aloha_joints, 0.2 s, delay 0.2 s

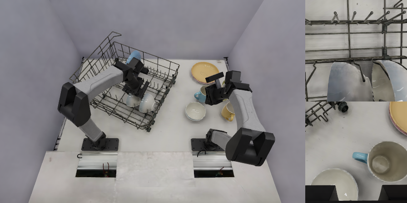R joints -11 61 48 -53 -23 -32, 213 -301 125, 44 31 -84, 45 -89 -9, 18. L joints -35 93 75 -55 4 -8, 247 111 124, 20 -22 -96, -47 -87 10, 74. Camera -191 10 855, 49 0 -87, 0 -100 0
[-0.608, 1.624, 1.302, -0.958, 0.070, -0.136, 1.00, -0.198, 1.073, 0.836, -0.921, -0.404, -0.558, 0.24]

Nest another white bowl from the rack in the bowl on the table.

[-0.600, 1.607, 1.308, -0.993, 0.058, -0.133, 0.99, -0.199, 1.076, 0.839, -0.923, -0.404, -0.559, 0.25]
